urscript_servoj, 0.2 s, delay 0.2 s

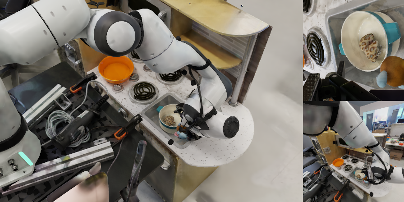R joints -3 80 -28 -79 82 105 113, 568 -114 100, 8 69 -72, -11 -71 -70, 88. Camera 7 -624 1136, 40 49 -77, 78 -63 0
servoj([-0.0550, 1.3911, -0.4947, -1.3737, 1.4283, 1.8320, 1.9660])
rq_move(1)

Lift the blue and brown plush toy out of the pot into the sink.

servoj([-0.0780, 1.4020, -0.4921, -1.3512, 1.4350, 1.8262, 1.9613])
